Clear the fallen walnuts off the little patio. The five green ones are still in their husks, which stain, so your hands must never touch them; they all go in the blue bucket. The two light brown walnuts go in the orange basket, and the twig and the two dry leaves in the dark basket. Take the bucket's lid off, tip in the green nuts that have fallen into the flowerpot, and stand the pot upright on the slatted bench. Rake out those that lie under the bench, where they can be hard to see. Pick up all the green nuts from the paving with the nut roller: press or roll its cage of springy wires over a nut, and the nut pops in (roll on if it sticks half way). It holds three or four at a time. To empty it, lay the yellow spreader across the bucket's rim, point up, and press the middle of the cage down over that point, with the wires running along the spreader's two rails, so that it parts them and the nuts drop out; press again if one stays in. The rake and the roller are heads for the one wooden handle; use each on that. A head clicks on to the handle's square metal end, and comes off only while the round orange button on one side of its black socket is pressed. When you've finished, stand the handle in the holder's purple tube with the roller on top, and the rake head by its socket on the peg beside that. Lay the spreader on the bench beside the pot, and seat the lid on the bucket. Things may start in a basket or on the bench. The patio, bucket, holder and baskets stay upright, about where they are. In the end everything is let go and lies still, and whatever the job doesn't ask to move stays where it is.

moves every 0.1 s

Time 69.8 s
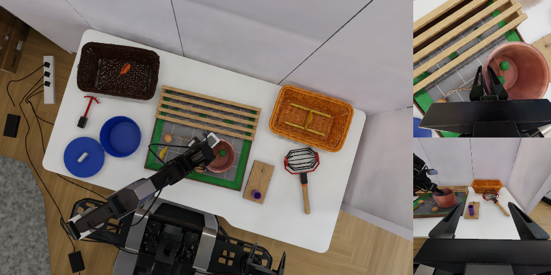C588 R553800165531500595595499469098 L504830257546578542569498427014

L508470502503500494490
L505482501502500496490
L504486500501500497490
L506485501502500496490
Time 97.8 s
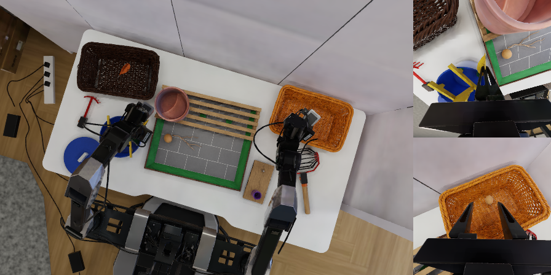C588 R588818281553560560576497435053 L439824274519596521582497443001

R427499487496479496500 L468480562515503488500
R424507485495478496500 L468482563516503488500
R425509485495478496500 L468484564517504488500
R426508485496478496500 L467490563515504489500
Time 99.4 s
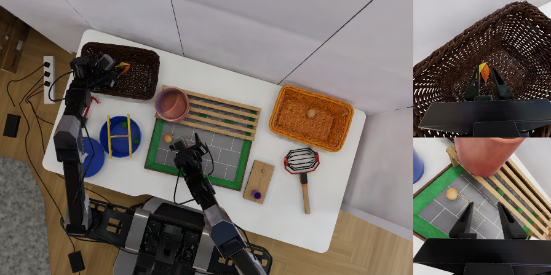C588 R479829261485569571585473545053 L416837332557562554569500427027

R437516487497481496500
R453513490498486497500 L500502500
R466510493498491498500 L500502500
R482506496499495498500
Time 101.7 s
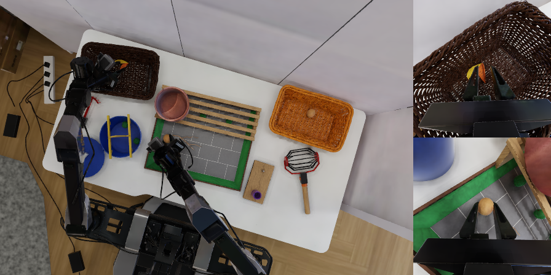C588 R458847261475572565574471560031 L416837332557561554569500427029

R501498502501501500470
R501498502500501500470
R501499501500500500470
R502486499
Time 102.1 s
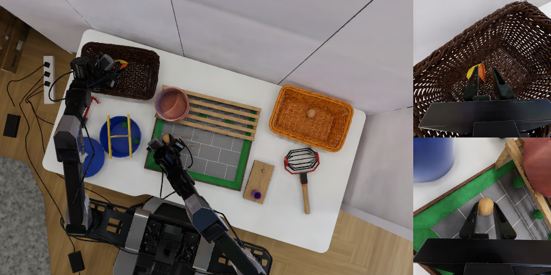C588 R458847262475572565574471560031 L416837332557561554569500427029

R503474497
R502467497
R501465498
R500478500
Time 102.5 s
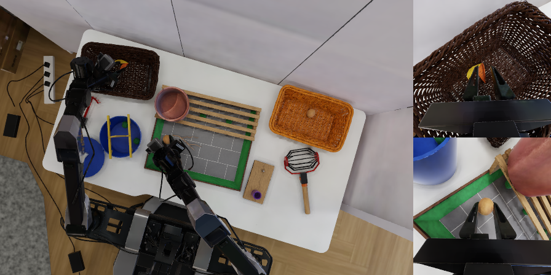C588 R459838260475572565574471560031 L416837332557561554569500427029

R500491500
hold
hold
hold
R504495487 L498487498
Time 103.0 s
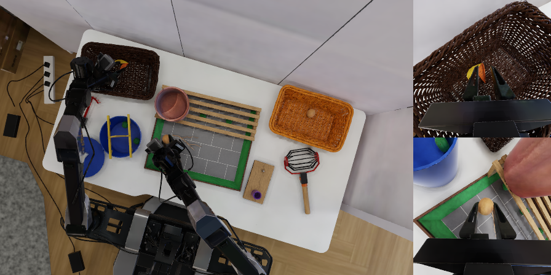C588 R460836260475571565574471560031 L416837332557562554569500427029

R507492473500501500490 L495473495
R513483454 L491455492
R512475441501501502490 L488440491
R526473442500504502490 L483440480503503502500
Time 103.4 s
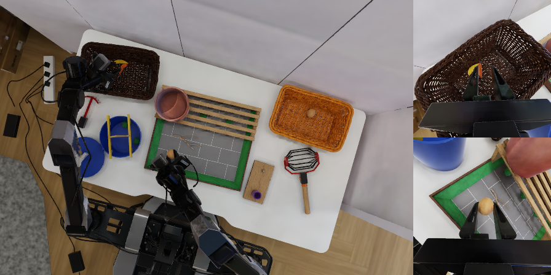C588 R465831243476571566576472558031 L414823328557563553568500426029

R539475449500506502490 L480446468503506505500
R555480468500510503490 L500468453502514511500
R565483483500513504490 L521487445502520517500
R572487499500515505490 L540504442501524520500
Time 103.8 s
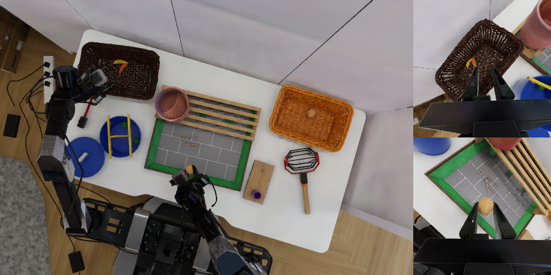C588 R486824232482571568584475548031 L416811311555570545549516415029

R572489506500516505490 L548511442501526520500
R572490510501516505490 L547512445501526520500
R571490510501516505490 L545512446501525520500
R572490510500516505490 L546510446502525520500
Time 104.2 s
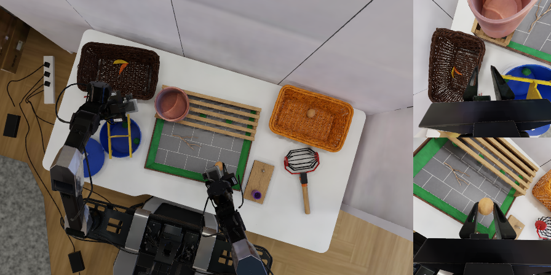C588 R513821236492570571594481529031 L433817291545584529511527404029

R572489510500515505490 L546511445502526520500
R572490509501515505490 L547512446502526520500
R572490509501516504490 L546512447502526520500
R572491509500516504490 L548515449502526520500
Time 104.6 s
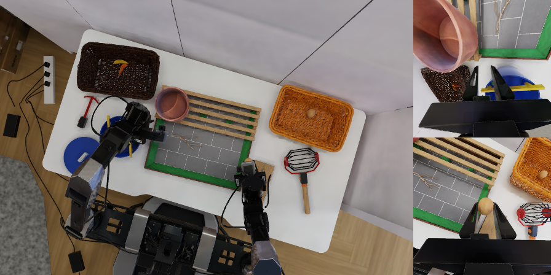C588 R540818239501570571599488510031 L450821271528594520470528409029

R572490510500515505490 L550517453502526519500
R573489511501516505490 L548526470501521515500
R573492510500516504490 L544532486501515511500
R570495515499515504490 L530529501501508507500
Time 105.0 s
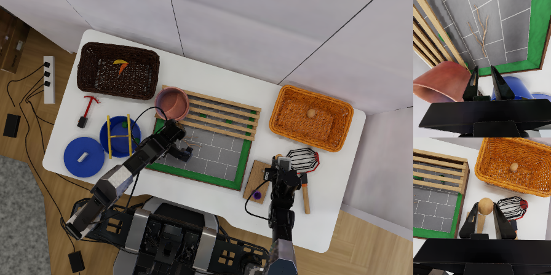C588 R567813243511570571599494490031 L468831260514598517444522420029

R569496520500515504490 L520523505500504504500
R558502536500513504490 L509511505
R548508548500511504490 L503503503
R526517560500507502490
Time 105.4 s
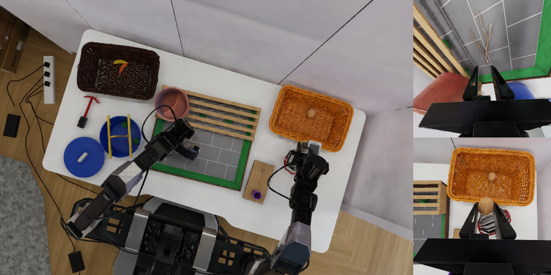C588 R587814257519570568597499474031 L471836262512598516442520421029

R510522564499504501490
R500531559
R497538553
R499547534500501501490
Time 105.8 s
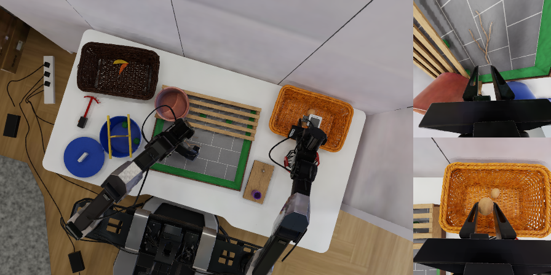C588 R589825278520570568596499472031 L471836262512598516442520421029

R501552522
R500542511
R500531507
R499516504500500500520
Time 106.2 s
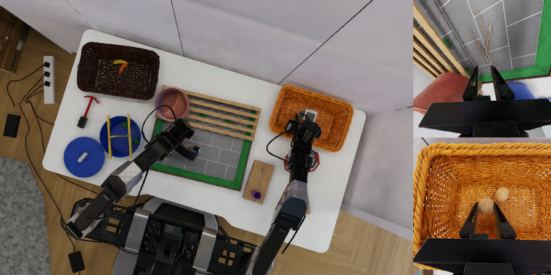C588 R590840283520571567596500471032 L471835262512598516442520421029

R498505502500500500520
R498500501500500500517
R498500501
R498500501
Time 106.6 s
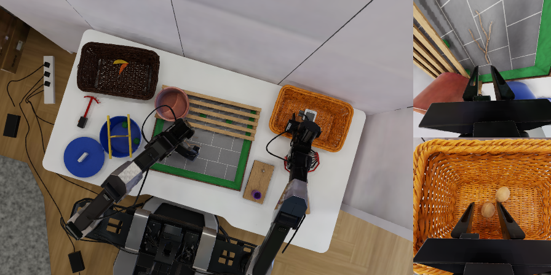C588 R590841283520571567596500471049 L471835262512598516441520421029

R498500500
hold
hold
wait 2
R499485497 L500513501
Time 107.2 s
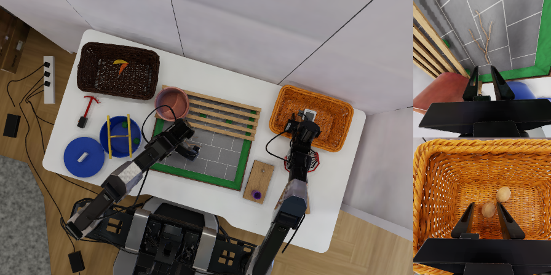C588 R590840283520572567596500471049 L471836262512598517442521422029

R498471494 L501526502
R497452488500500500491 L501532502
R497441483499499499491 L500532501
R499455462492497500494 L500527500
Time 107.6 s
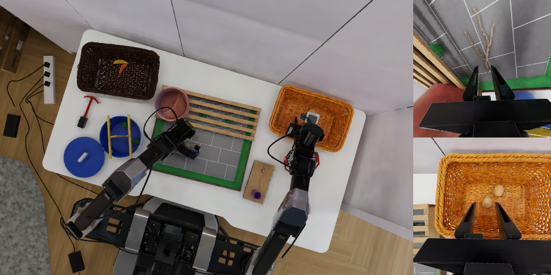C588 R588826276519575564596499472041 L472845263513598517441521422029

R501474443484496501500 L500521500
R503493429478496503500 L500512500
R504499427477496503500 L500506500
R505504427476494503500
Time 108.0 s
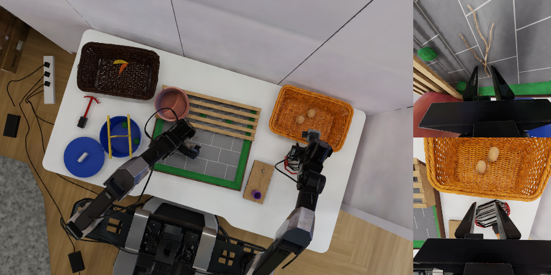C588 R587822250513591540598494481041 L472849263512598516441520422029

R506507428475492503500
R511512430476490503500 L501501500500500499470
R513519431476488504500 L501501500500500499470
R515525437477488504500 L500501500500500500484
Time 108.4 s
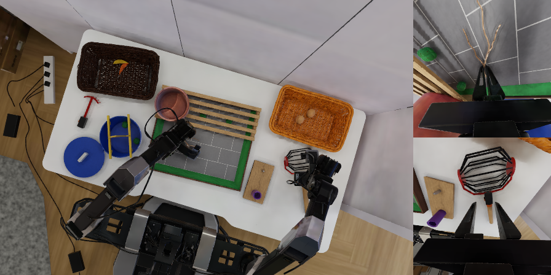C588 R591828224505599510600495500041 L472850263512598517441521422007

R516527444478488504500 L500500500500500500495
R512521459484491504500 L500500500500500500495
R508518470488494504500 L500500500500500500495
R504509485494497502500 L500486500
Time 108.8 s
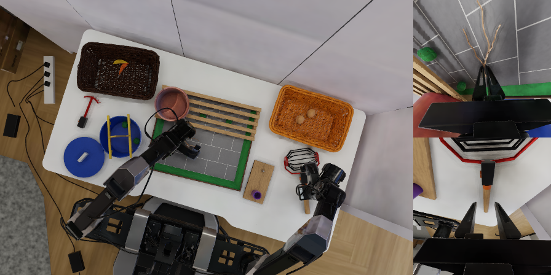C588 R595834210502600491599499513041 L472849263512598516441520422007

R502504494 L499473499
R501502498 L500468500
R501502498 L502468501
R501502498 L502481501
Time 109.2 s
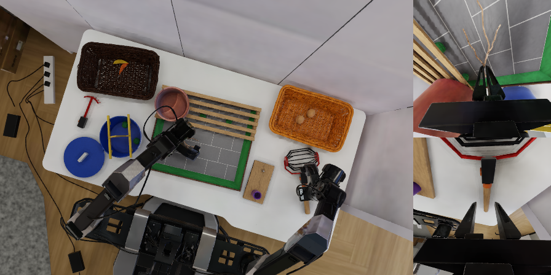C588 R595835209501599490599500514041 L472840262512598516441520422007

R501501499 L501493501
R501501499
hold
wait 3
R501513499 L495488497500500498495
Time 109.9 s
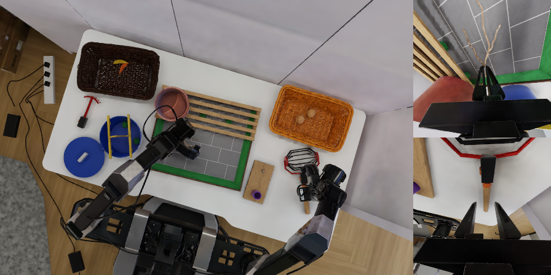C588 R595836209501599490599500514041 L472839262512598516441520422007

R502525499500499499500 L491476495500500495494
R502532496 L483456493501499491495
R501533496 L479443493502498488495
R500526496 L474437493502497486495
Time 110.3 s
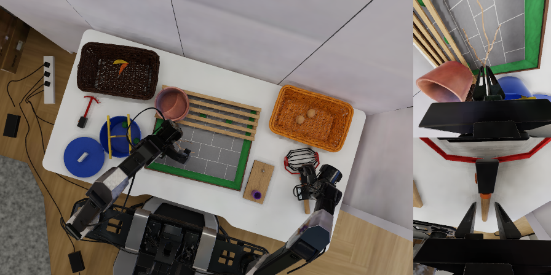C588 R596847208502599490599499514041 L466823259523596516445527421006

R500521497 L472437496502496485495
R500511499500499500460 L466448513500489482495
R500504499500499500460 L462458529498482480495
R500500500500500500474 L460481547496476481495
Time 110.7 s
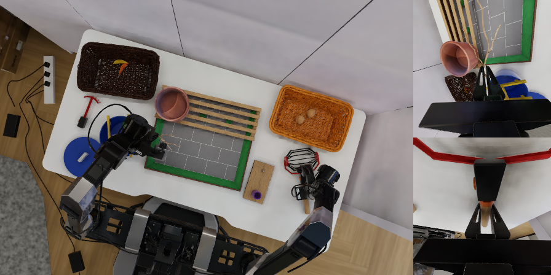C588 R596851207502599489599500515018 L454803265544587521467538414006

R500499500500500500483 L463499555494474482495
R500499500500500500483 L466512559493474483495
R500500500500500500483 L468517561493474484495
R500493498 L469519560493475485495
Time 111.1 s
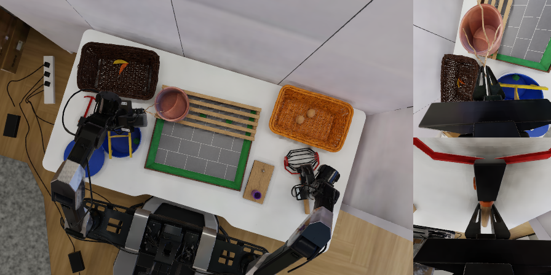C588 R596851207502599489599500515018 L442806287555578531508532406006

R501486496 L470518560493475484495
R501477491 L470516561493475484495
R503468489 L469516561494475484495
R504469490 L470517561494476484495
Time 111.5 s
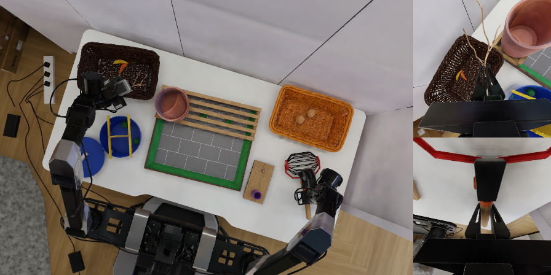C588 R596844203500599487599502515018 L431812309559568543546515413006

R504474493 L471518559494476485495
R502485497 L479528551496481488495
R501492500 L486536543497486490495
R501496502 L497544527498492495495
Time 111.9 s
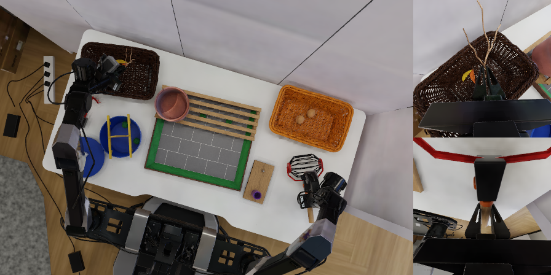C588 R596839201501599488599501515018 L424823328557562554567501426006

R501497501 L504547517499497498495
R501497501 L506538508
R500497501 L506528505
R500498501 L505515502500500500524
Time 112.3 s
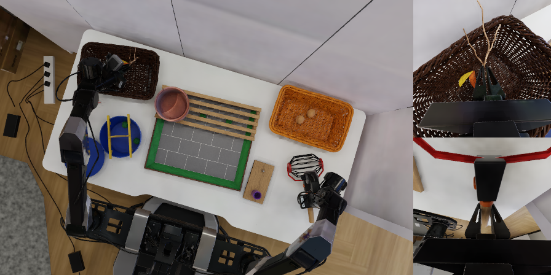C588 R597839201501599488599501515018 L425835331557562554569500427009

L503506501500500500524
L501501500500500500518
hold
hold
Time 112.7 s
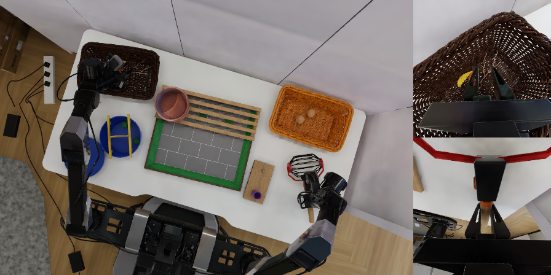C588 R597839202501599489599500515018 L425836331557562554568500427029

hold
hold
hold
L498486498
